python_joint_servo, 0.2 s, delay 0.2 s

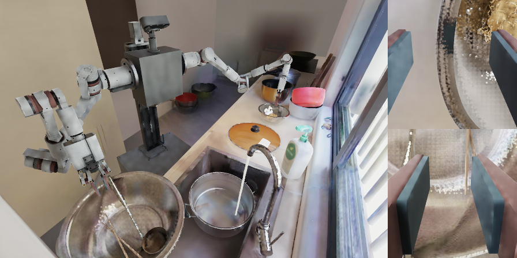R joints 155 -47 -93 -93 49 141 7, 476 -536 195, 24 1 -97, 0 -100 -1, 25. L joints -114 -43 70 -82 -64 120 -12, 452 711 75, 15 -40 -91, 32 -85 42, 45. Camera 979 -579 713, -61 55 -56, 67 74 0
right.servo_j([2.712, -0.822, -1.626, -1.617, 0.851, 2.459, 0.126])
right.gripper.move(0.025)
left.servo_j([-1.992, -0.746, 1.221, -1.435, -1.120, 2.086, -0.218])
left.gripper.move(0.045)

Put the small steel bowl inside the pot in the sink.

left.servo_j([-1.970, -0.765, 1.220, -1.447, -1.108, 2.066, -0.214])
